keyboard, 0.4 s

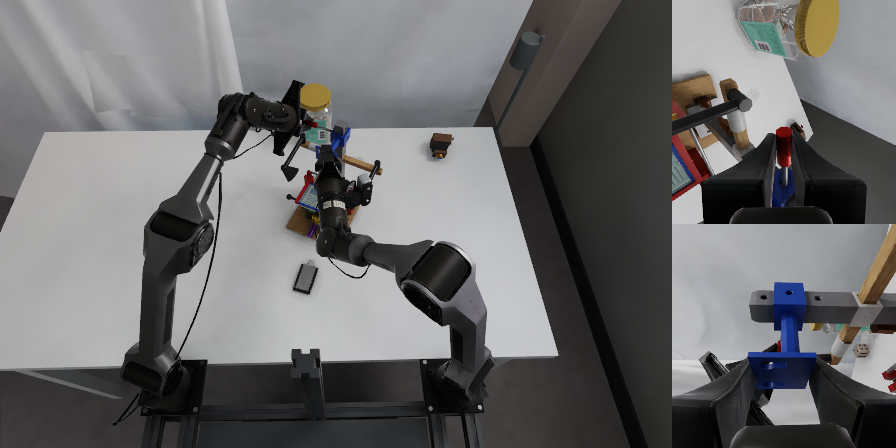R -13 714 586, -9 0 100, 0 100 0, 42. L -64 708 684, 49 69 53, 31 -71 64, 12. Camera 951, 1 87 50, 100 -1 0

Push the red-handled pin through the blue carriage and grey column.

R> w1 x42 L> x12
